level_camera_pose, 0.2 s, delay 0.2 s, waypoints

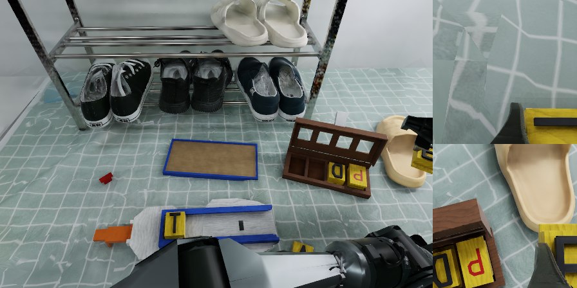R 406 371 342, 27 87 42, 85 0 -53, 35. L 375 494 157, 68 72 15, 21 0 -98, 58. Camera 527, 0 72 69, 100 0 0
R601593336527587542585500447035 L594623289568572515521500402058

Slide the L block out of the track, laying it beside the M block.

R602593336527587542584499446026 L593620289568572514521500402058
